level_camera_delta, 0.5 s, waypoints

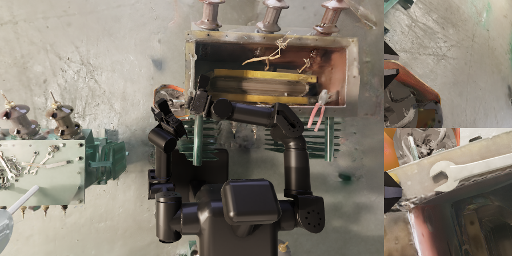R 87 998 121, -7 100 2, 95 8 -29, 0. L -98 1054 120, -54 68 50, 79 20 58, 12. Camera 1209, 9 100 1, 100 -9 0

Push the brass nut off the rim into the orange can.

R471498507501513503500 L500500500500500500488
